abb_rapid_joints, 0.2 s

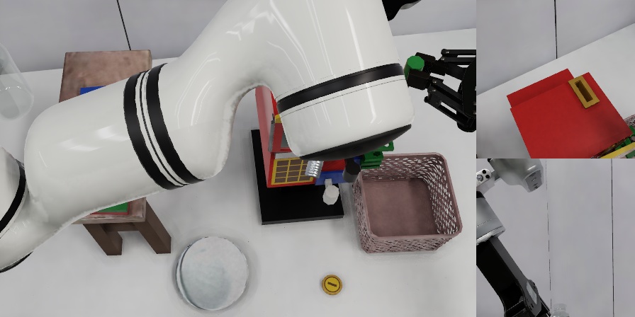R joints 16 113 -52 -78 -86 -88 103, 419 -140 384, 52 85 -9, 85 -52 -1, 16. L joints -86 -99 114 90 -51 -95 -55, 404 -53 354, 47 -23 -85, -45 -89 0, 25. Camera 109 81 834, 46 -6 -88, -12 -99 0
T_ROB_R: MoveAbsJ [15.8,112.7,-51.5,-78.4,-85.6,-87.6,102.9], vmax, fine, tool0;
T_ROB_R: g_MoveTo 16.0;
T_ROB_L: MoveAbsJ [-86.1,-99.2,113.9,89.7,-50.6,-95.1,-54.8], vmax, fine, tool0;
T_ROB_L: g_MoveTo 24.6;

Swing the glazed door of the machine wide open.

T_ROB_R: MoveAbsJ [14.9,111.5,-51.5,-79.9,-85.6,-88.5,104.2], vmax, fine, tool0;
T_ROB_R: g_MoveTo 0.0;
T_ROB_L: MoveAbsJ [-86.7,-99.7,113.9,85.3,-50.2,-92.7,-52.1], vmax, fine, tool0;
T_ROB_L: g_MoveTo 24.0;
